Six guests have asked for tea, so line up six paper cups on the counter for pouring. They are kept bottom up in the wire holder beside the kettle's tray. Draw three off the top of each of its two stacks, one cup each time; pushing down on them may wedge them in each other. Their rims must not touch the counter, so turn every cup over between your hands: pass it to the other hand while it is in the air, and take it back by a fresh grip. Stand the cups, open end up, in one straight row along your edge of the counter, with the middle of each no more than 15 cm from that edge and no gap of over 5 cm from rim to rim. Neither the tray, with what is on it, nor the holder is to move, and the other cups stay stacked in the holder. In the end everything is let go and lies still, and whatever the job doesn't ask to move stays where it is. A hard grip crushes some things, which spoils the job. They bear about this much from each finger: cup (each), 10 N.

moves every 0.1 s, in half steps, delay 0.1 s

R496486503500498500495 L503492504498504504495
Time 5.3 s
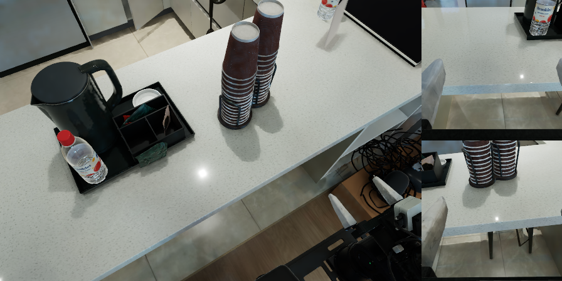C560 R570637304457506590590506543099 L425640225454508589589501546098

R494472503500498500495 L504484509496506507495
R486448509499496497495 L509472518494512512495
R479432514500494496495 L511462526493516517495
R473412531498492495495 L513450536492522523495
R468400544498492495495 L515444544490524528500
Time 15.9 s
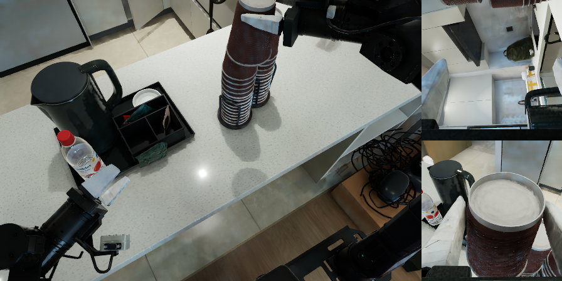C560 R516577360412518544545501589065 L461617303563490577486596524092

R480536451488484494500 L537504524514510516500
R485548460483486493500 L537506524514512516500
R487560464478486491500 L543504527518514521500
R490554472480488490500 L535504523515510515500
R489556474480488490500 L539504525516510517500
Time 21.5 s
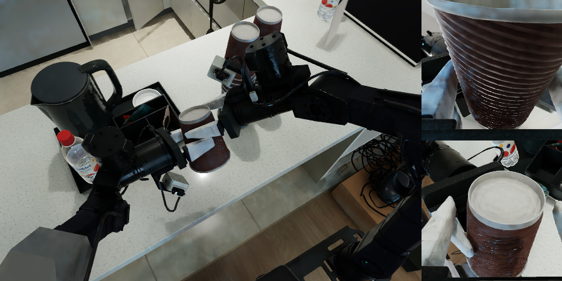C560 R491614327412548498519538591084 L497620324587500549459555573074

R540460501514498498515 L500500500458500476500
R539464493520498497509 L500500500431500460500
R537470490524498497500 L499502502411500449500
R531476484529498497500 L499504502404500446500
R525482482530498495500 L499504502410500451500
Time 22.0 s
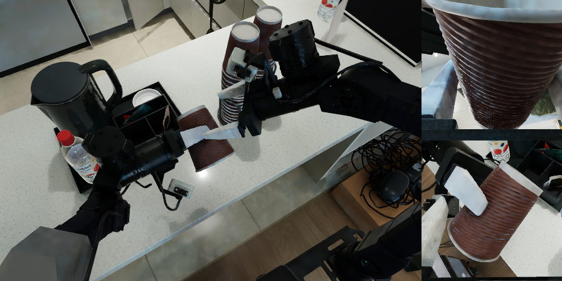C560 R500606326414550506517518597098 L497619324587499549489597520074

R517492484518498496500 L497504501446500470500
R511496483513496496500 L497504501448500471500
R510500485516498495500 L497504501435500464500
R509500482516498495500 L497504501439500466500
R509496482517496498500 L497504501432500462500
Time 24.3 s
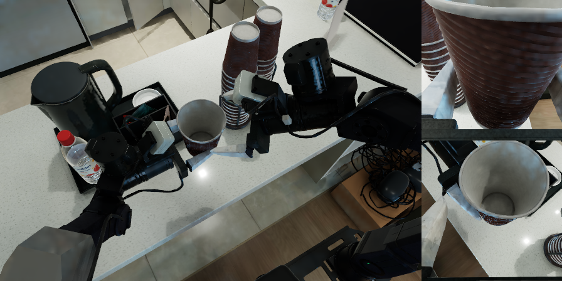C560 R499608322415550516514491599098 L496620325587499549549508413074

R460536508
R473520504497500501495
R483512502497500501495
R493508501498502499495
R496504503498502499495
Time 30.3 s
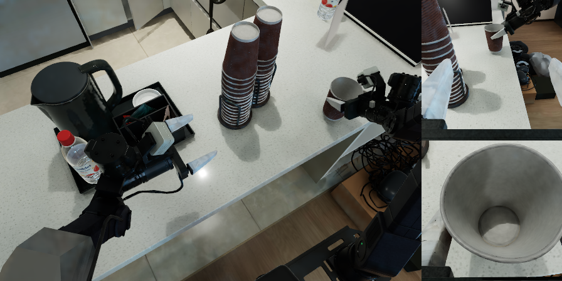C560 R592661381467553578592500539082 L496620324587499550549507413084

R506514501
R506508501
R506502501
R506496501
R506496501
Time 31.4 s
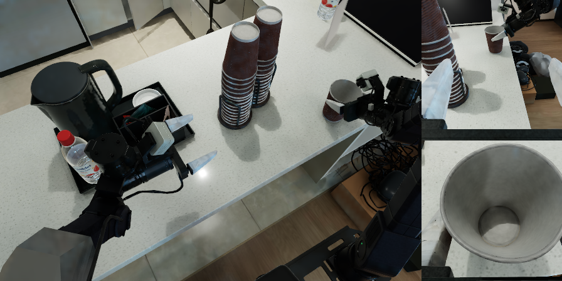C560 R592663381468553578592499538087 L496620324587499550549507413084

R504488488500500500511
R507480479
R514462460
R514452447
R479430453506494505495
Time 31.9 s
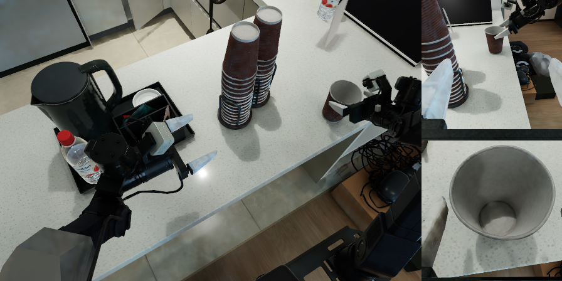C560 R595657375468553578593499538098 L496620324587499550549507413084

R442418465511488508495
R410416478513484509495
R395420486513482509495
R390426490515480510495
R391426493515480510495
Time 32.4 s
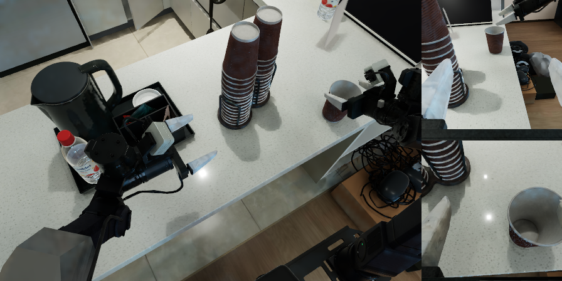C560 R579640371458543580589501547090 L496620324587499550549507413084

R393424494516480508495
R393420494516482508495
R393418494515482510500
R391418493515482510500
R394420492514482507500
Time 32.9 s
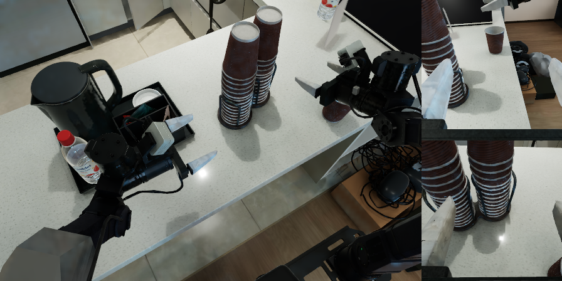C560 R554622369444530577581501558084 L496620324587499550549507413084

R392422491513482509500
R407430492511486508500
R421442492508488506500
R445462494504490505500
R459476497503492504500
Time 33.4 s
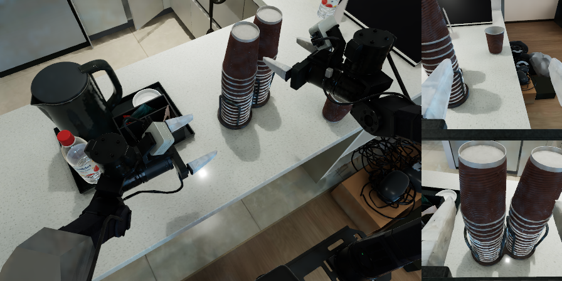C560 R532605368433518572573499568084 L496620324587499550549507413084

R480492499
R489498499
R496502498
R496502498
R496502498
R496502498
hold
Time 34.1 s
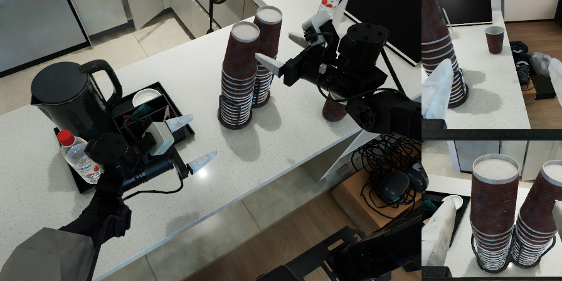C560 R530604368432517572573499569084 L496620324587499550549507413084

hold
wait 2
R488506510
R476510519
R459518535500496500500
R448520543
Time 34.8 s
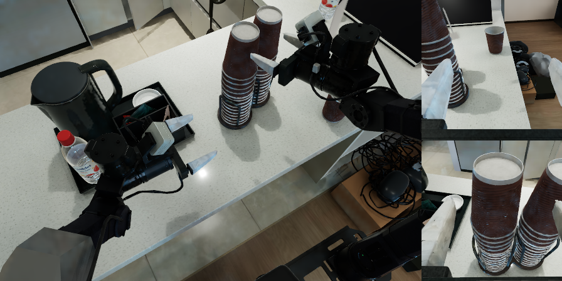C560 R526606371432518571572500569084 L496620324587499550549507413084

R449520546
R455516540
R467506533502498501495
R474502525502498501495
R485498517502500501495
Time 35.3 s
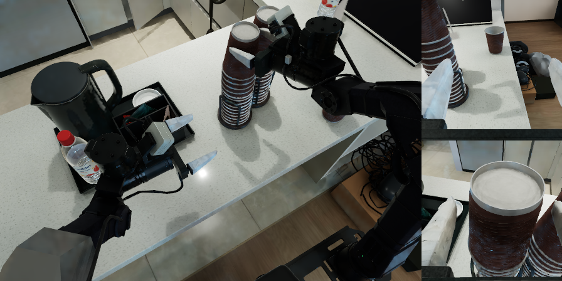C560 R517610379431518570571500570081 L496620324587499550549507413084

R488498510500500500495
R495498504500500500495
R499498502500500500495
R500500500500500500495
R499500502500500500495
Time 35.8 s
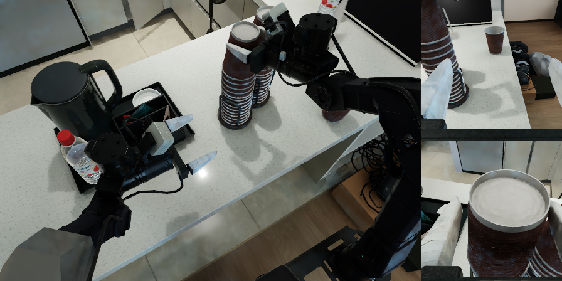C560 R515609381431518570571500570072 L496620324587499550549507413084

R499498502502500501495
R500498500502500501495
R500500500500500500495
hold
hold
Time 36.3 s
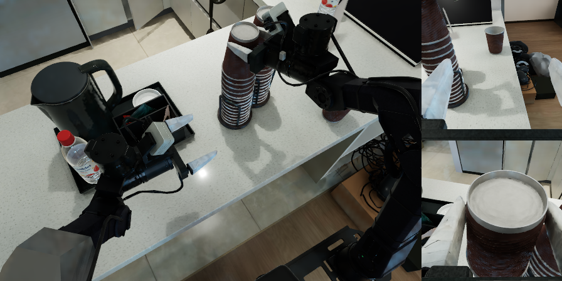C560 R515609381431518570571500570066 L496620324587499550549507413084

hold
R500488500
R502476501
R502444501
R502414501
R502384501
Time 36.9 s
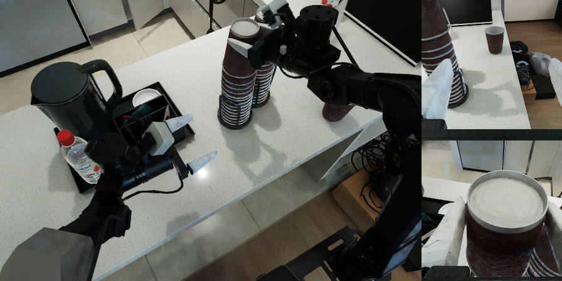C560 R515603382431521570571501570066 L496620324587499550549507413084

R504372502
R504394500
R504418502
R501464503
R500490504
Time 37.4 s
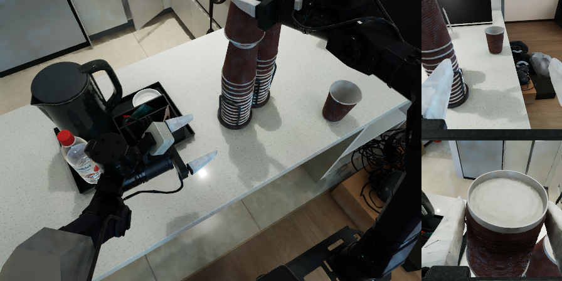C560 R515581381431517570571500570066 L496620324587499550549507413084

hold
hold
hold
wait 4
R498500487500494500500 L500500500520500513500
R494500477500488500500 L500500500543500525500
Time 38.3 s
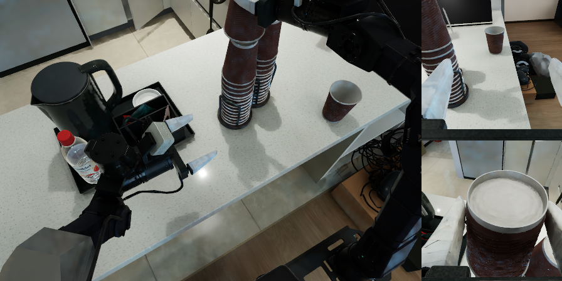C560 R515581381430518569570500571066 L496620324587500549549514414084

R492500455500482500500 L500500500570500539500
R491498439503476499500 L499498502590500549500
R489494426503472499500 L501500503585500549500
R488494424502472501500 L499500502576498544500
R488496433500474500500 L499500502561500534500
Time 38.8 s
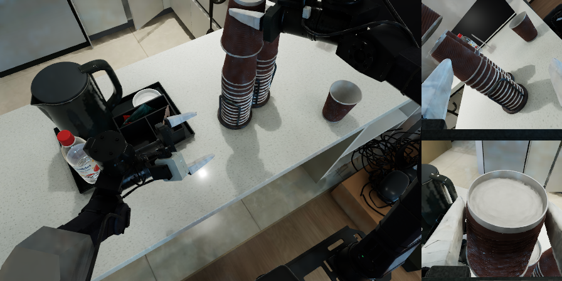C560 R513581369419518555556500583066 L496620324587499549532577445084

R488512433495474497500 L499500502561500534500
R487524430491472495500 L499498502572500540500
R488528440489476494500 L499500502560498536500
R491540452484482492500 L499500502560500536500
R492556455478484491500 L499500502571500541500
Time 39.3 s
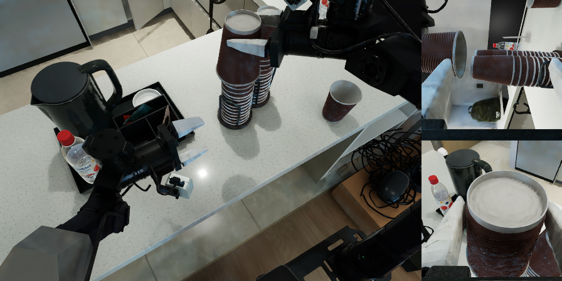C560 R510585353409524534536506593066 L496621324587500549497600505084

R493554462478486491500 L499496502559500533500
R493558465479488489500 L500498500559500533500
R493564465477486488500 L500496500574500541500
R493560469477488488500 L500496500561500534500
R492560471477488488500 L500496500544500523500
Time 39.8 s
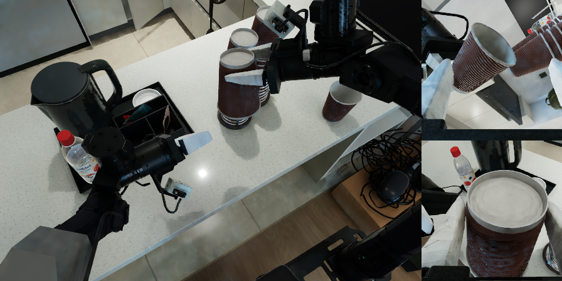C560 R508599345409537518527522594066 L496621324587500549466573559084

R491564466475486487500 L501496498541500521500
R492560469477488488500 L503496499534500518500
R474548464482490491500 L503496499516500508500
R457540457485492494500
R450536454488492494500
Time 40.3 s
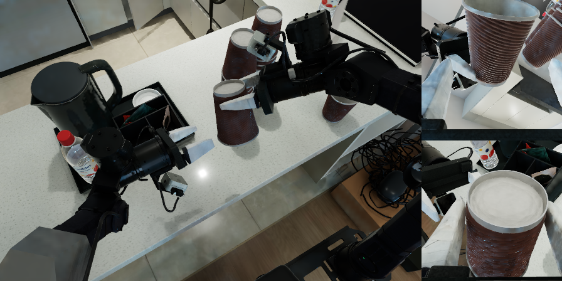C560 R504610338411545503521535591066 L496621324587500549459555572084

R465528468491494495500
R469514477 L501498498500500500496
R469506482
R468502479
R474502484
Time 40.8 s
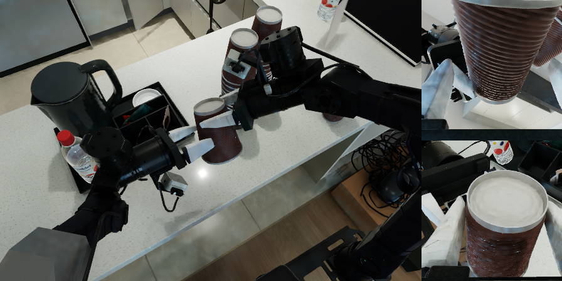C560 R496614331412547498519539590066 L496620324587500549459555573083

R480504487
R482504491
R485502490
R486502493
R484502492
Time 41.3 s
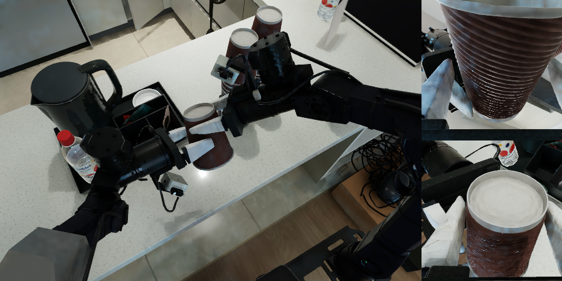C560 R491614328412547498519540590066 L496620324587500549459555573083

R486502493
R491502495
hold
hold
hold
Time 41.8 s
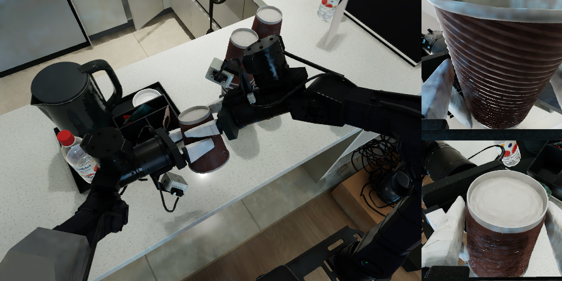C560 R490615327412547497519540590066 L496620324587500549459555573083

L500498500500500500495
L500500500500500500495
L500500500502500501495
L500500500502500501495
L500500500500500500495
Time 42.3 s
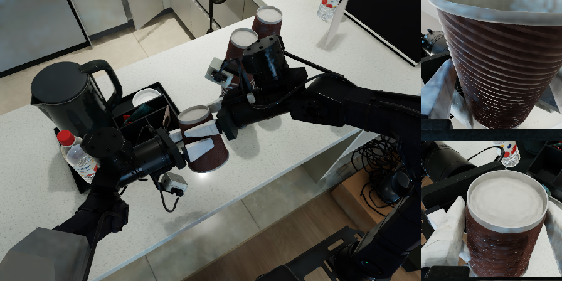C560 R489615327412547498519539590066 L496620324587500549459555573078

L500500500500500500495
L500500500500500500495
L500500500500500500495
hold
hold
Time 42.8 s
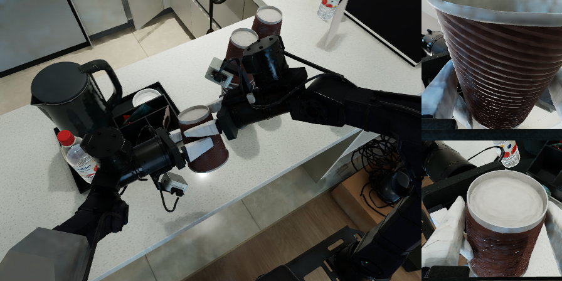C560 R489615327412547498519539590066 L496620324587500550459555573074

L500498500500500500508
R503498499500500500519
R503498499500500500519
R516488499505500498512
R529478501510498498500
R538466500514498498515 L500500500479500489500
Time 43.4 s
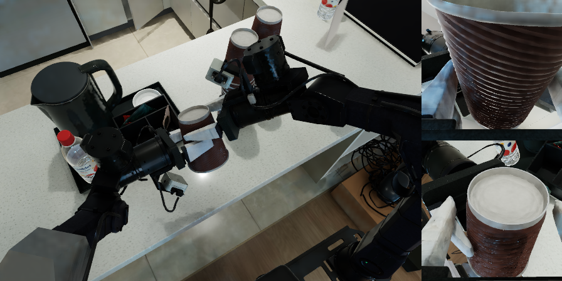C560 R490614326412548498519538591084 L496620324587500550459555573074

R541462503514500498515 L500500500458500476500
R539466495519498499509 L500500500431500460500
R536470492524498497500 L499502502411500449500
R532476487530498495500 L499502502406500447500
R526478484529498497500 L498504504413500450500
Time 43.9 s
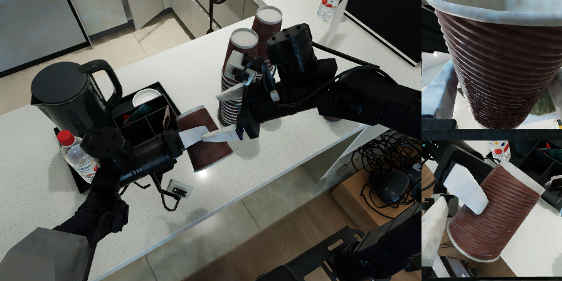C560 R499607326414551506518518597098 L496619324587500550489597520074

R516486486519498499500 L498504504446500470500
R513492484515498497500 L499506502448500471500
R510496485516496495500 L497504501435500464500
R510496485516496495500 L497504501439500466500
R510496485517498498500 L499504502430500461500
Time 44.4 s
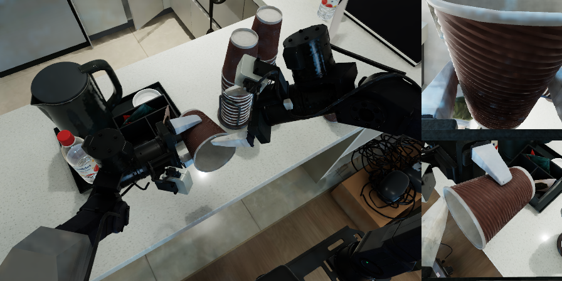C560 R502604323415551513517503599098 L496619324587500550518593469074

R508498484517498498500 L499504502415500451500
R506498488513496498500 L499504502444500469500
R506496489510496498500 L500504500442500468500
R506498492508498497500 L500502500415500451500
R504498493 L500504500426500457500
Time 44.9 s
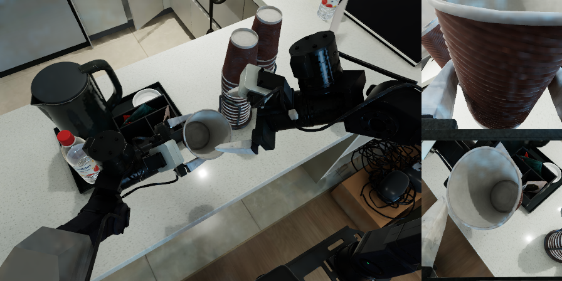C560 R504604321416551517515492599098 L496620324587500549545543422074

R502500496 L500502500448500471500
L500500500472500485500
L500498500493500496500
hold
hold
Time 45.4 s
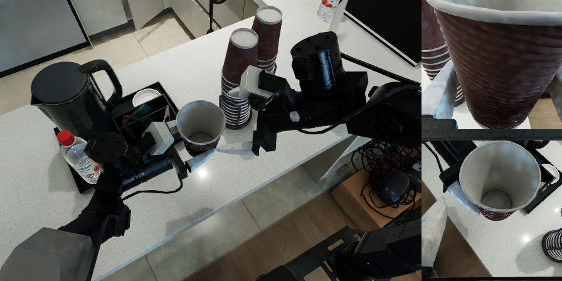C560 R504603321416551518515490598098 L496620324587500549549507413074

hold
R494512499
R486522502499500502500
R468538506
R453548507495500502500
R452546506
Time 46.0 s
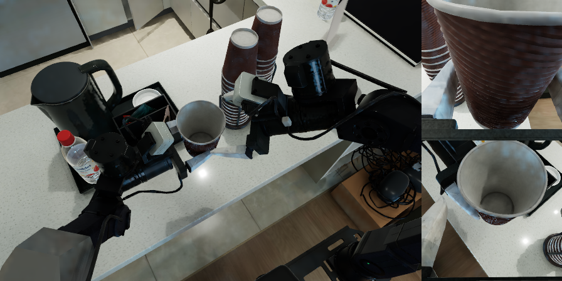C560 R499609321415550517515491598098 L496620324587500549549507413074

R458536507
R472518506500500500495
R482510504500500500495
R490504502499500502495
R495500502499500502495
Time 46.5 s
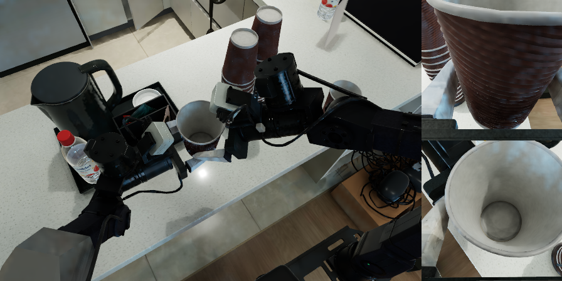C560 R493614322415551517514491599094 L496620324587500549549507413074

R497500501500500500495
R498500499500500500495
R498500499500500500495
R498500499499500502495
R498500499499500502495
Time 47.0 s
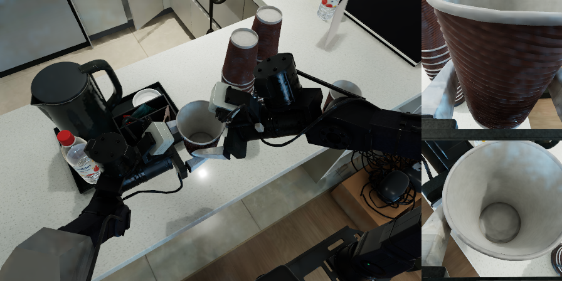C560 R493614323415550517515491598085 L496620324587500549549507413074

R499500497498500499495
R499502497498498499495
hold
hold
hold
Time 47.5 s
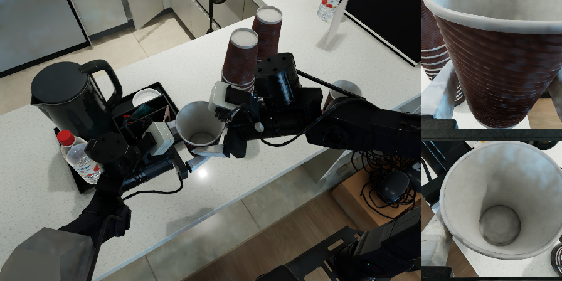C560 R493614323415550518515491598081 L496620324587500549549507413074

R501500498 L497500501500498500514
L498500499500498500512
R515500510500504500500 L498500499500500500508
R527498521502510501500
R549498532502516501500
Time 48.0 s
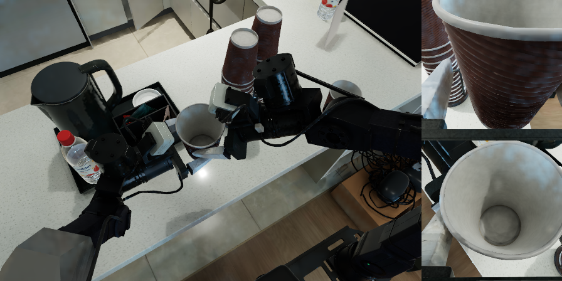C560 R494614322415551516514493599081 L496620324587500550549507413084

R566496541502520501500
R550494533502516501500
R549500532502516501500
R558510537500520500500
R573516547500526500500
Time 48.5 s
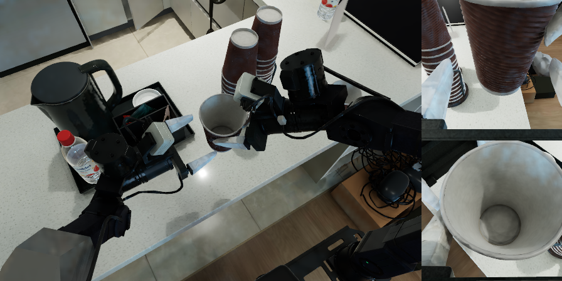C560 R506616330418552526527494596081 L496620324587500550549507413084

R552506534501518503500
R550514533501520503500
R556524536502524501500
R566534541500528500500
R550524530500522500500
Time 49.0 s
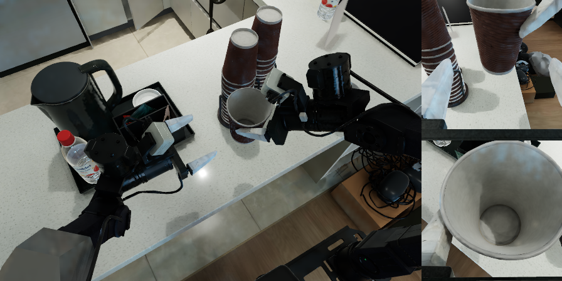C560 R518620337422551537541495591081 L496620324587500549549507413084

R549524532500522500500
R556524536502524501500
R568532542502528501500
R551524531500522500500
R550524530500522500500
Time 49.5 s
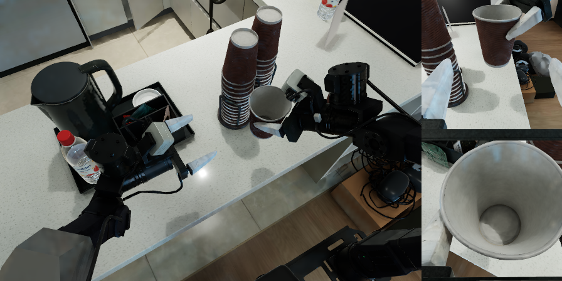C560 R530628344430552549556496583081 L496620324587500549549507413084

R556526536502524501500
R567534540500528500500
R551528529498522499500
R550526530498522499500
R556528536500524500500
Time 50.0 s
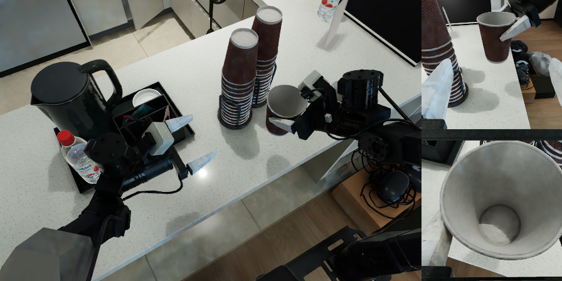C560 R541634351439552560569498572081 L496620324587500549549507413084

R567536540500530500500
R552528529500522500500
R552528529500522500500
R558528535500526500500
R568536538498528499500
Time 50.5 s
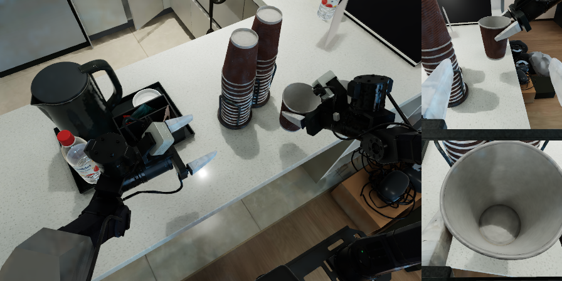C560 R552641358449551569580499560081 L496620324587500549549507413084

R551528527498520499500
R548534525498520499500
R547544527501520498500
R550552526499522497500
R542544519498518499500
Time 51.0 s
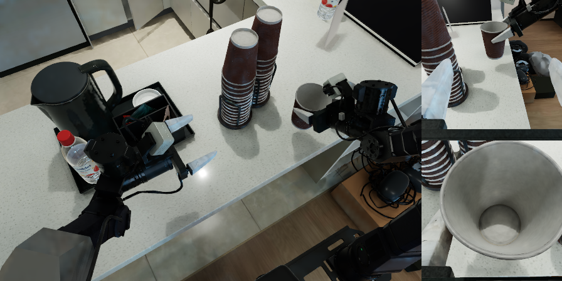C560 R563650365460552575588499547081 L496620324587500549549507413084

R526536511500510500500
R517532507500506500500
R512532504
R510524503
R510518503
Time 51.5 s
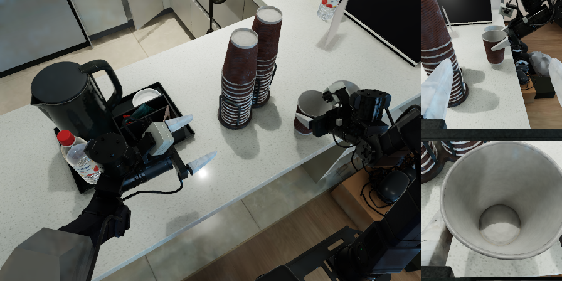C560 R566659367464553576591500542081 L496620324587500549549507413084

R510516503
R510514503
R508514502
R510514503
R508510502
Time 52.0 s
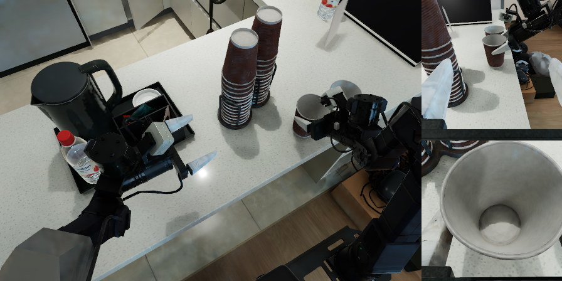C560 R567663367464553577591500542081 L496620324587500549549507413084

R508502502
R508496502
R508496502
R507496504
R507496504
R505496503
R505498503
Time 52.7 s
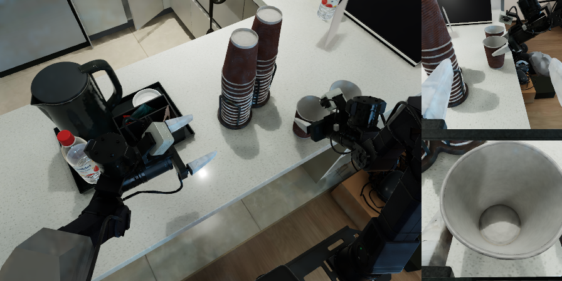C560 R567664367465554577591500542081 L496620324587500549549507413084

hold
hold
hold
hold
R500498500501502498518
R500496500501502498518
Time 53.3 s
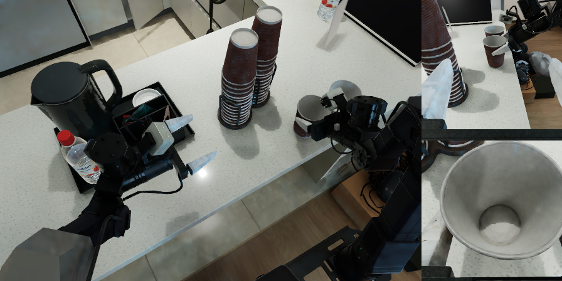C560 R568664367465553577591500541084 L496620324587500549549507413084

R501490489500500500511
R506484480
R512470464
R519458456
R503432472507494504495
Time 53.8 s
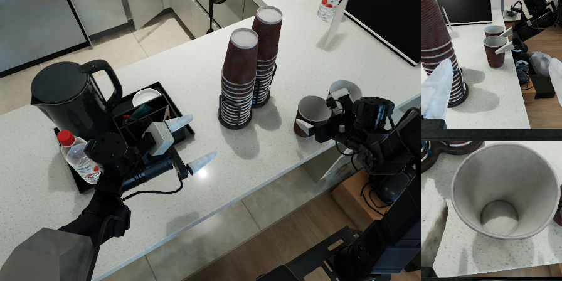C560 R570658362466553577592500540098 L496620324587500549549507413084

R485412494514488507495
R466404527520484510495
R455406547520484510495
R449414555518484509495
R443414554520482510495
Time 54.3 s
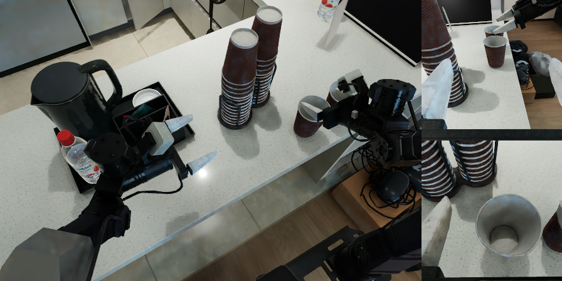C560 R565640366456542579588501548090 L496620324587500549549507413084

R445416553517482511495
R445418553515482510495
R445418553515482510500
R444416552518482509500
R451428547514486507500
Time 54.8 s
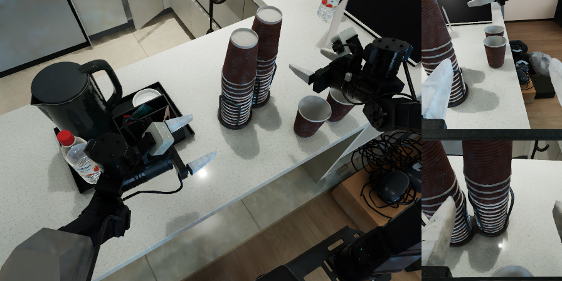C560 R551618380441524577579500561083 L496620324587500549549507413084

R457440539510488507500
R469460525506492505500
R477474518505494503500
R485488508
R490498502
